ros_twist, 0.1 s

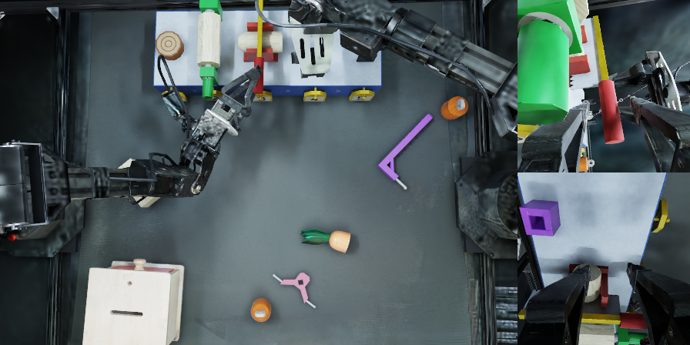R 278 -69 133, 5 7 -100, -100 -6 -6, 36. L 229 9 136, 86 -52 2, -6 -6 100, 40. Camera -5 -37 868, 8 6 -99, 0 -100 -6

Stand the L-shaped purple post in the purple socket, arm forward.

right_twist: {linear: {x: -0.184, y: -0.160, z: -0.074}, angular: {x: -0.72, y: -0.25, z: 0.60}}
right_gripper: {position: 0.036}
left_twist: {linear: {x: 0.000, y: 0.000, z: 0.000}, angular: {x: 0.00, y: 0.00, z: 0.00}}
left_gripper: {position: 0.040}
